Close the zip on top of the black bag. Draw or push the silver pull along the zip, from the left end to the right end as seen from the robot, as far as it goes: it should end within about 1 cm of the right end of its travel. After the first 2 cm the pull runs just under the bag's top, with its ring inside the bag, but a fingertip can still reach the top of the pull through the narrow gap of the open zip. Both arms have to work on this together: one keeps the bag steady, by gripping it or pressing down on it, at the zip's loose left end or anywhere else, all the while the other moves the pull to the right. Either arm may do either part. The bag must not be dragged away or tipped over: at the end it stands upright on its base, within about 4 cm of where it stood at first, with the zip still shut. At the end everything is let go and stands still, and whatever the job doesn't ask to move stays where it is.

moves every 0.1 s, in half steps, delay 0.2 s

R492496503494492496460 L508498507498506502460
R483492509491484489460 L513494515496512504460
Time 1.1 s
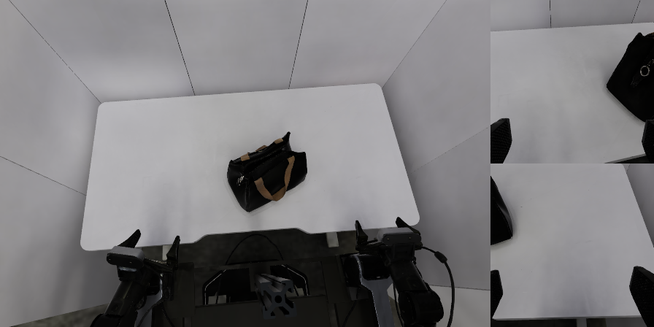C569 R587689282499556583599491507101 L443683273515550585599495485101

R473484514485474483475 L522492526494520504460
R465478520481466481494 L532484532494526504460
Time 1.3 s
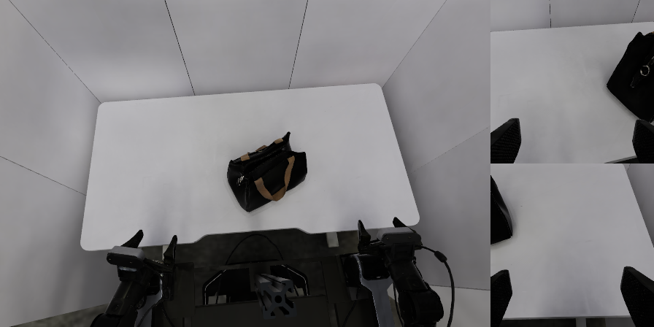C569 R586689282499557582599490508076 L443683273515551585599496484077

R460476525479462481500 L539478539498530504460
R460476529481460481500 L541476541498532504463
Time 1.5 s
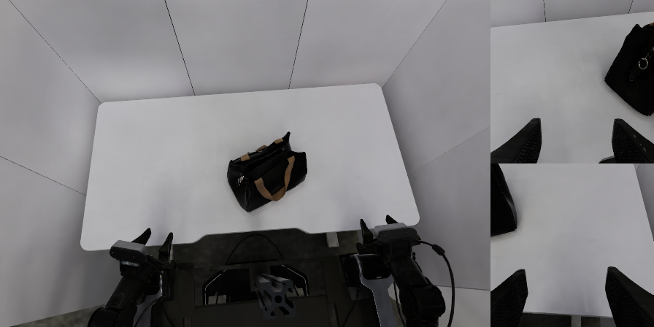C569 R584688283495561579597485517061 L445684275519555582598497480046

R460478533481458481500 L543478545498532502479
R459478537483458483500 L543480545498532502500
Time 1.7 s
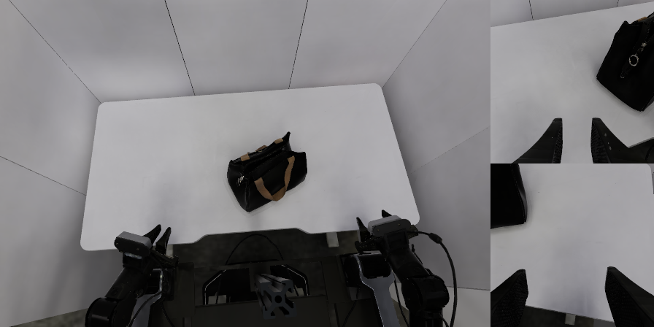C569 R581687285491566575594481528061 L447683277524557579596498472013

R457480541485456485500 L545482549500530502500
R455480545485454487500 L545484551500530502500
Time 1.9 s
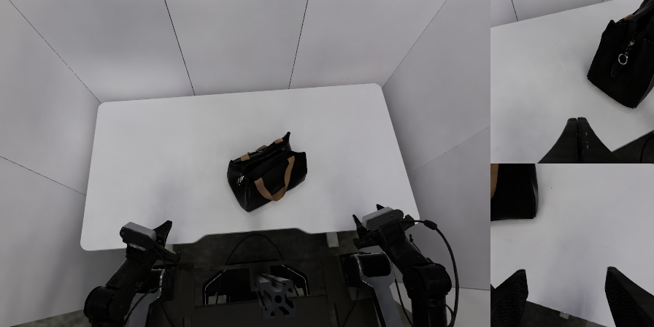C569 R578685288486571569589478540061 L450682281530559575593499463000

R456482551489454489500 L549490553500530500500
R456482555491452491500 L550492556498530500500
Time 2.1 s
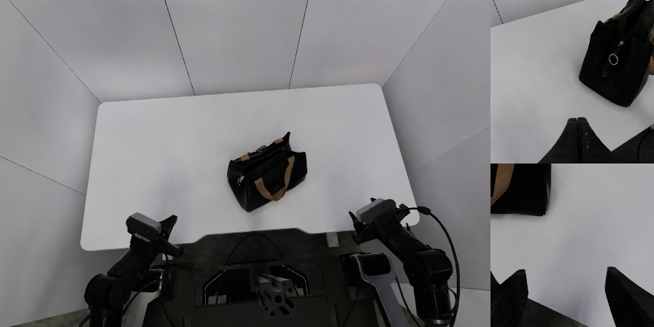C569 R575684291481575563582476552061 L454682284536561571589499455000

R456488559490452493500 L552498560498530500500
R458490563490452495500 L554504562498530502500
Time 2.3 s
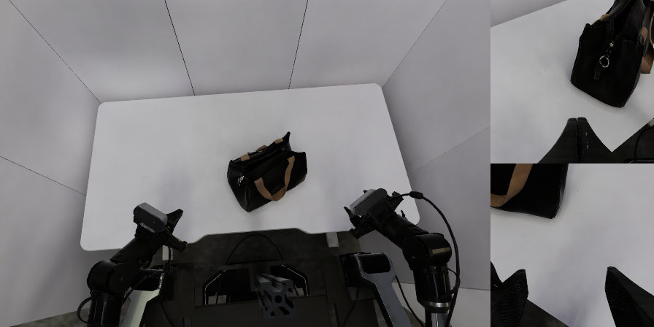C569 R571683295476578558573476563061 L457682288541562566585499447000

R459496567492452497500 L556512564500528502500
R459498571494450498500 L558518564500528502500
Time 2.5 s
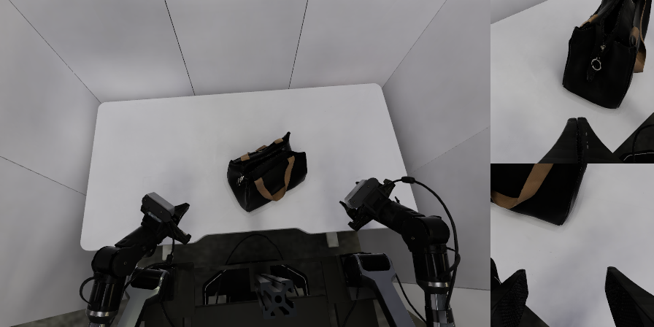C569 R568682300470580551563476574061 L461683292546564561580499440000

R461504576498450502500 L556524562500526502500
R463508576498452504500 L554528558498524502500
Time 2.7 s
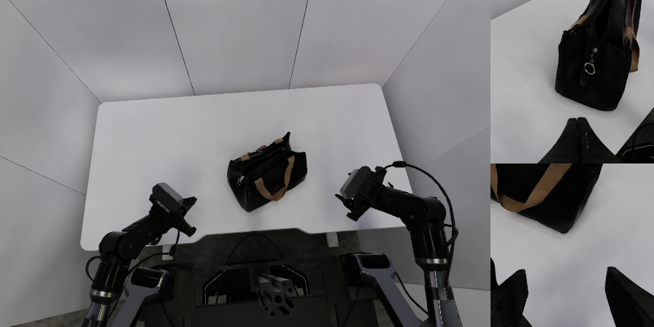C569 R565682306464582545552478582061 L465686297550566556575499434000

R472506554500468504500 L541518543500514500500
R477508549502472504500 L534516534500510500500
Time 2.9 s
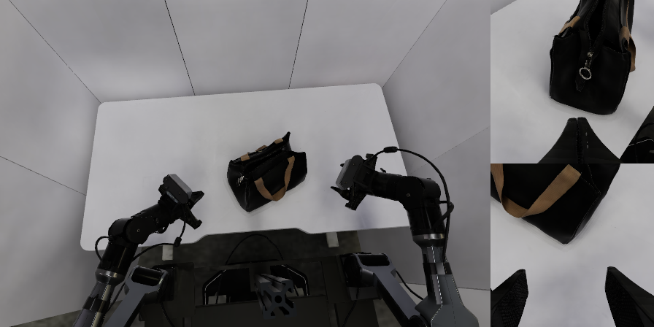C569 R561682312459583538540479589061 L469689301553568551569499428000

R481510545502476506500 L530518530500508500500
R481510547502476506500 L530516530500510500500
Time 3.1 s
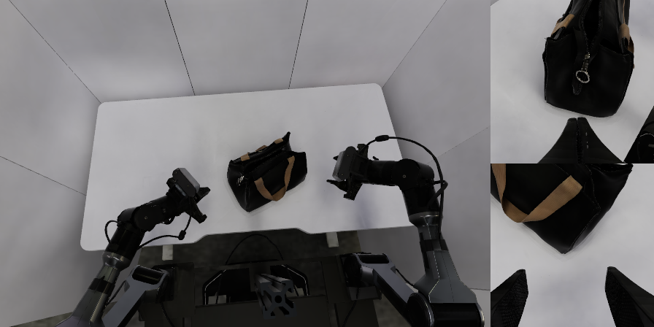C569 R559684317455583533531480593061 L472692304555569547566499425000

R485508541502480506500 L526514526502508500500
R490504529502486504500 L521506521
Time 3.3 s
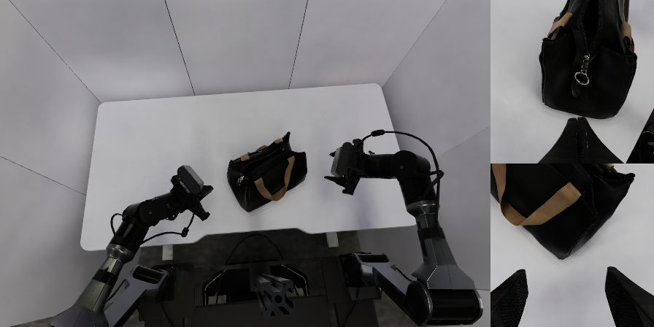C569 R558685320451582529524480595061 L474694306555570544564498423000

R492504524502490504500 L517504517502504498500
R493504522502492504500 L515502517
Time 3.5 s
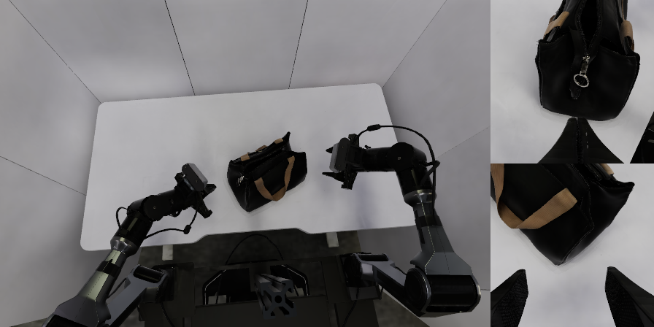C569 R556686323449582527519480596061 L476696308556571543562499421000

R493504522500492504500 L515504515500502498500
R495504522502492504500 L515504515
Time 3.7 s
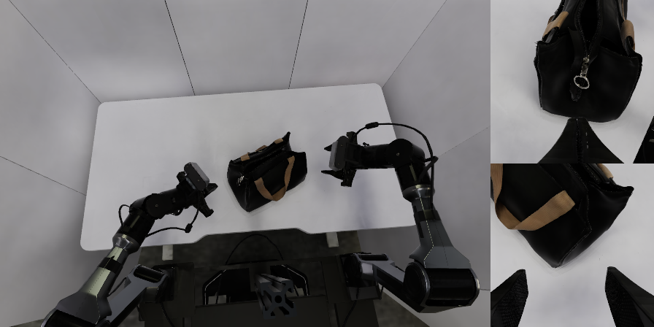C569 R556687325448581526516480597061 L477697308556571542561499421000

R495504522502492504500 L515502513500502498500
R495504520502492504500 L513502513
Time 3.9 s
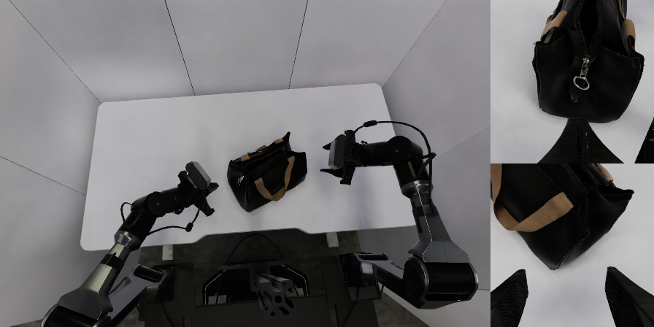C569 R555688326447581524514480597061 L477698309556572541560499420000

R497502518500496504500 L513500513500502498500
R499500512 L511498511
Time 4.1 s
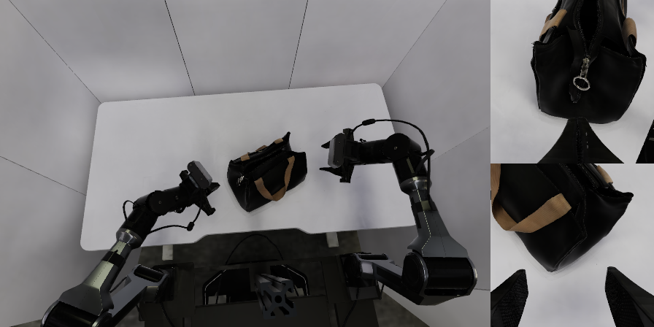C569 R555688327446581524512479597061 L478699310556572541560499420000

R499498508 L509496509
R500496506 L508494507
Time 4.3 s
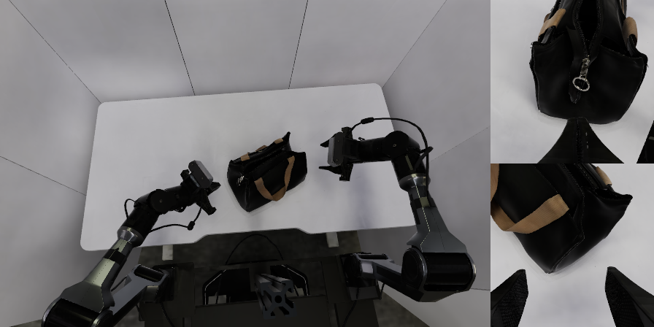C569 R555689328445580523510479597061 L478699310557572540559499419000

R500496506 L508494507
R500496506 L505494508
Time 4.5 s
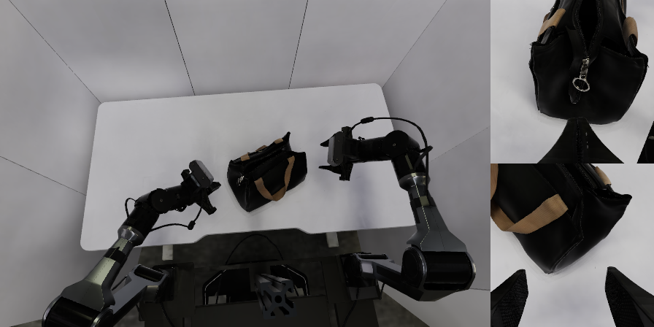C569 R555689329445580523510479597061 L478699310557572540559499419000

R500498504 L505494508
L506494506
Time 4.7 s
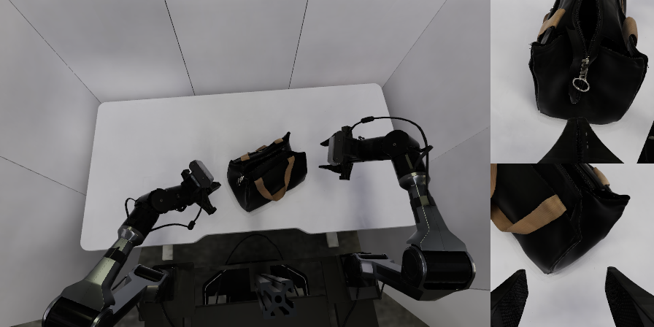C569 R555689329445580523511479597061 L479699310557572540559499419000

L504496504
hold
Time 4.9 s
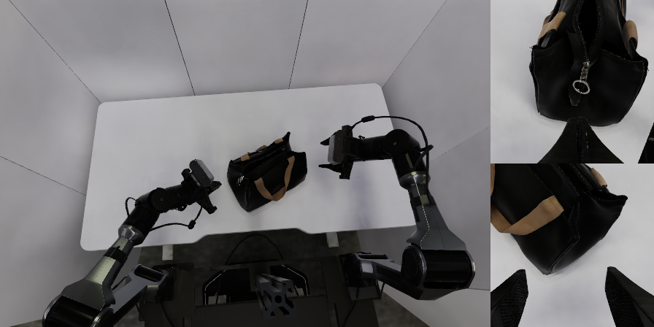C569 R555688329444580523511479597061 L479699311557572540559498419000

hold
hold
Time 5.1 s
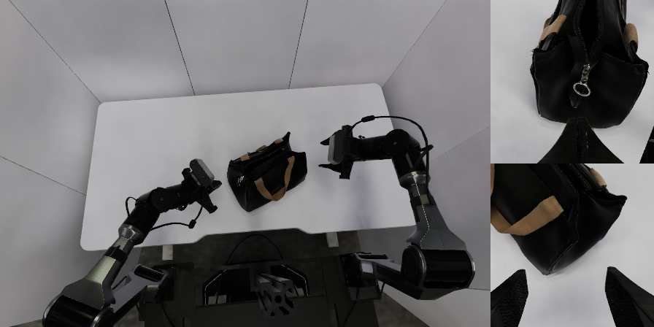C569 R555688330444580523511479597061 L479699311557571541559499419000

hold
R488510503500500500495 L502516500
R477522508500500500495 L504534500500502500500
R461536513 L508552499502504500500
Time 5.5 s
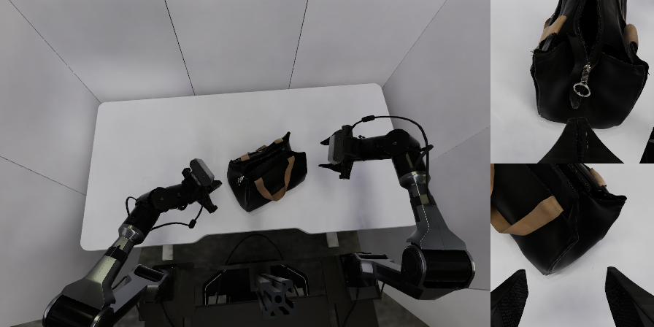C569 R555688330444580523511479597060 L479699311557571541559498419000

R451550515 L510564497500506500500
R447556514500502502500 L514562499500506500500
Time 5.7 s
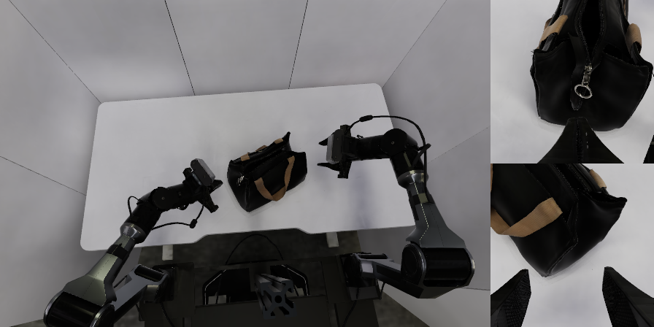C569 R553690331444580523511479597056 L480701312558570541559498419000

R451554513 L516554501500506500500
R463540508 L512536501
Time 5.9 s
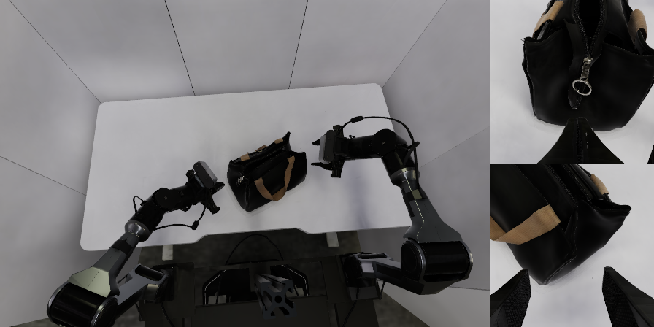C569 R549693332444579523510478597056 L481706312559570540558498418000

R470534506500502500489 L516532501500506500500
R474530504500500500489 L518530501
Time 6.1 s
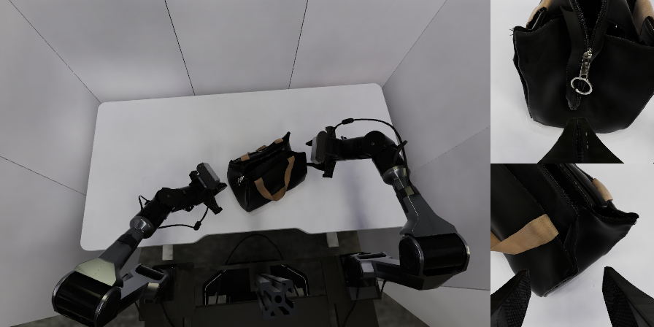C569 R545697333444579524511478597056 L483710313560570540557498418000

R480524501498500500495 L516526499
R488518497498500500460 L516520499
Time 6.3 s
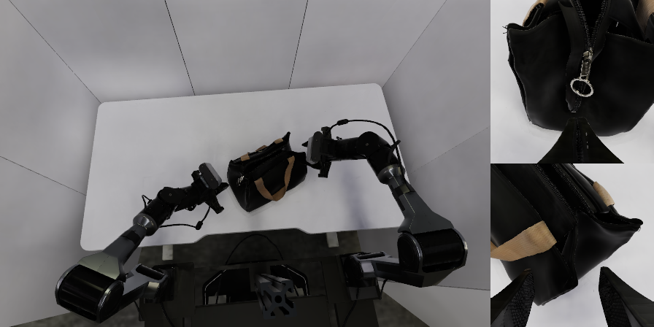C569 R543699334443579525511478597048 L484712313560570539556498417000

R494512494498500498460 L516516499
R496510494500500498470 L516514499
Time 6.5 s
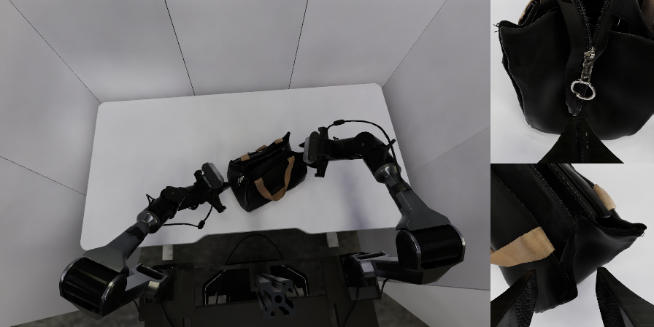C569 R541700335443579525512478597038 L485714314560570540556499417000

R496508494500500498481 L516512503
R496510494500500498481 L510506503
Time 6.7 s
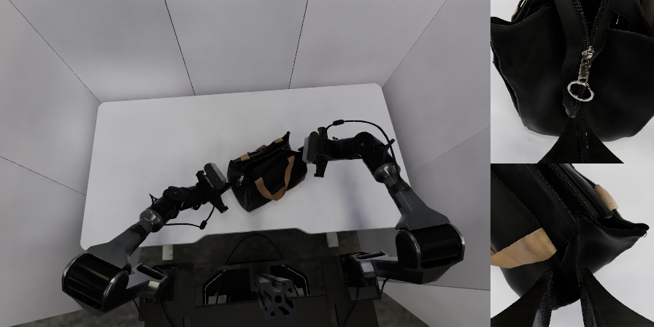C569 R541701335443579524512479597020 L486715314560570539556499417000

R498510494500500498481 L512502503
R498512494 L514500503
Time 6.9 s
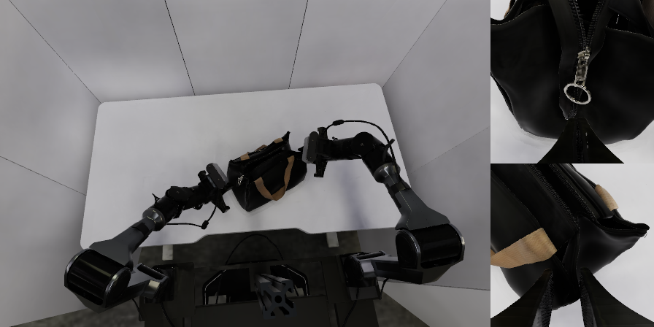C569 R541701335443579524512479597020 L487716315560570539556499417000

R500512496 L516500503
R500510496 L510500503
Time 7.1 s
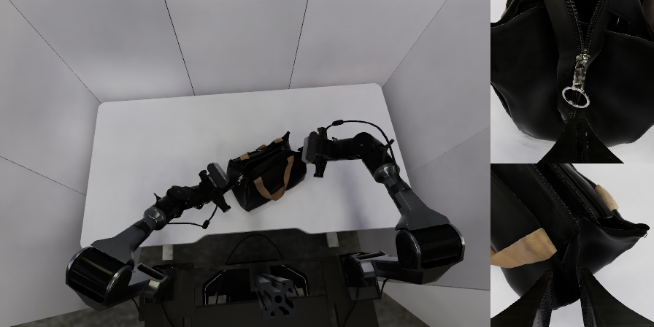C569 R541701335443578525513479597020 L488716315559570539556499417000

R500510496 L504500500
R500510496
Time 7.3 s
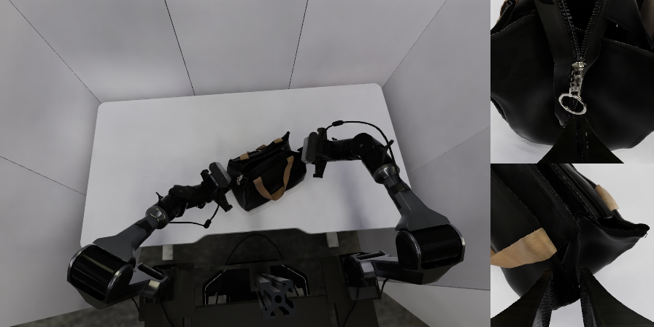C569 R541701335443578525513479597020 L489716316560570539556499417000

R500510496
R500510496
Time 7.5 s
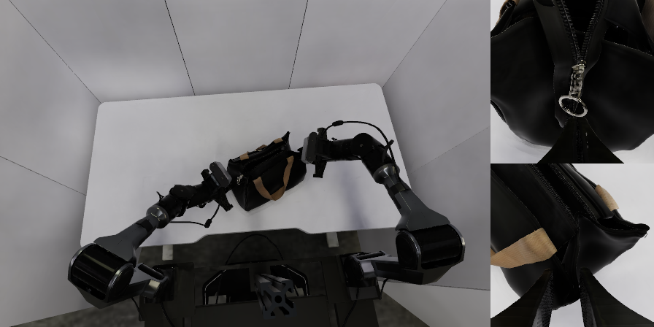C569 R540701335443578525513479597020 L490717316559570539556499417000

R502510496
R502510496
R502510496
R500510496
R502510496
R502510498 L506500498500504500500
R502508496 L512502499
R502508496 L518500501
R500510496 L522498503
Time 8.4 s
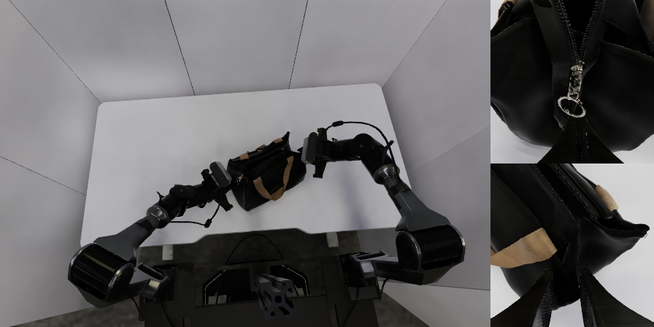C569 R540701335443578525514479597020 L490717316560570539555499417000

R502510498 L520498505
R502508498 L518498505
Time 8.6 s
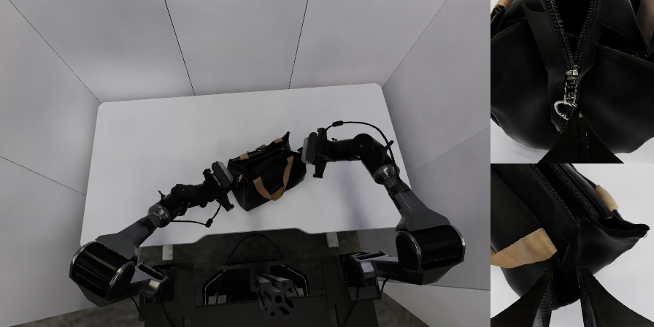C569 R540701335443578525514479597020 L491717316560570538554499416000

R502508496 L516498505
R502508496 L516500505
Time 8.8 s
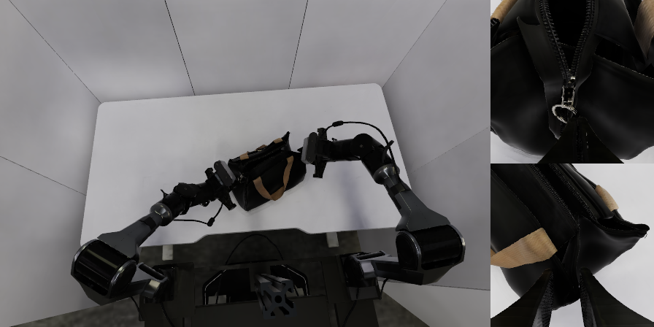C569 R540701335443578525514479597020 L493716317560570538554499416000

R502510496 L514500505
R500508496 L514500507
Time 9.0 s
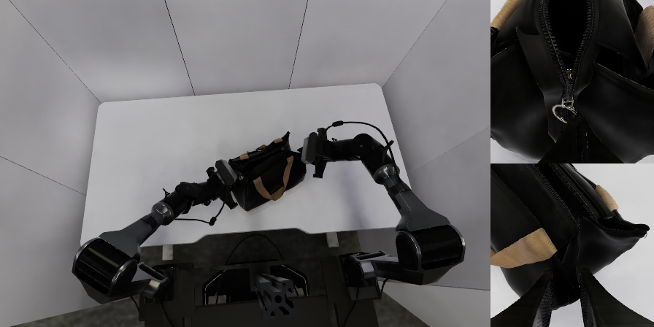C569 R540701335443578525514479597020 L494716317560570538554499416000

R502508498 L514500507
R502508498 L514500507
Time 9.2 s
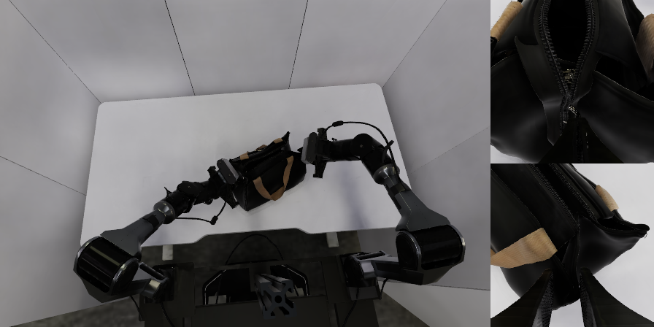C569 R540701335443578525514479597020 L495716318561570538554499416000

R502510496 L512500507
R502508496 L512500507
